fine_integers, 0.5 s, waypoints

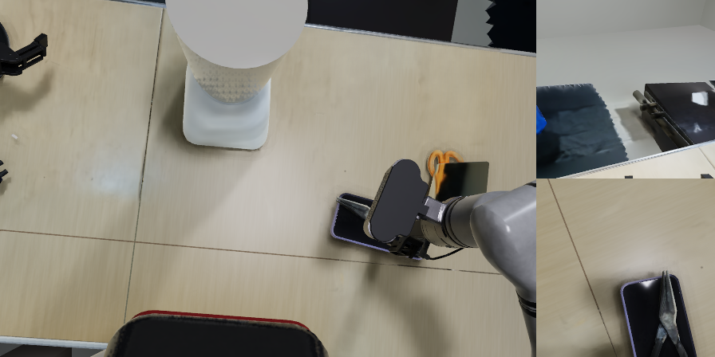R 208 -267 87, 0 0 -100, 93 -37 0, 49. L 418 310 154, 76 -25 -60, -28 -96 4, 66. Camera 161 10 848, 13 -9 -99, 8 -99 10
20821,-26729,8698,-25943,-17666,-33,4878,41768,31048,15450,26522,-3568,13140,6560

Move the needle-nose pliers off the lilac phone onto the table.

22857,-23698,3897,-25851,-17802,15,4838,41768,31048,15450,26522,-3568,13140,6560
